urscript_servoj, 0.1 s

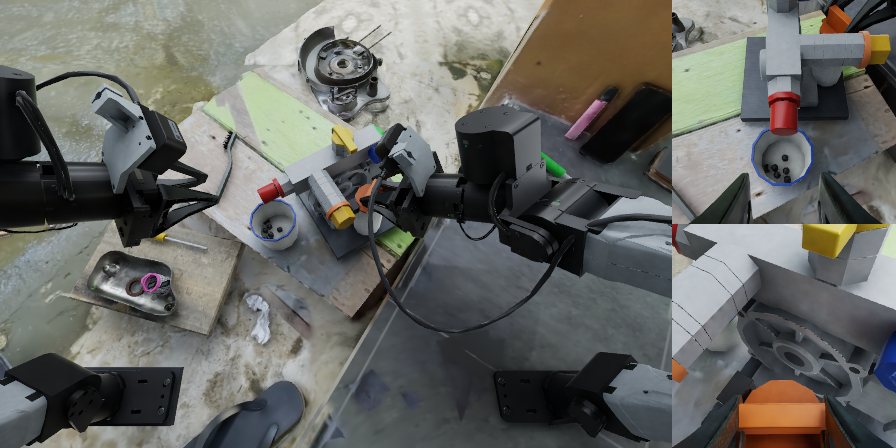R joints 37 83 46 0 -21 -14, 284 -60 276, 37 73 -57, 88 -47 -2, 39. L joints -22 60 53 -38 28 26, 243 164 357, 39 -67 -63, -86 -51 0, 34. Camera 54 0 692, 39 0 -92, 0 -100 0
servoj([0.6419, 1.4472, 0.7969, -0.0083, -0.3741, -0.2454]) # right
rq_move(153) # right
servoj([-0.3878, 1.0541, 0.9272, -0.6680, 0.4925, 0.4470]) # left
rq_move(167) # left

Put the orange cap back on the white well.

servoj([0.6916, 1.4276, 0.7723, 0.0283, -0.1961, -0.1372]) # right
rq_move(255) # right
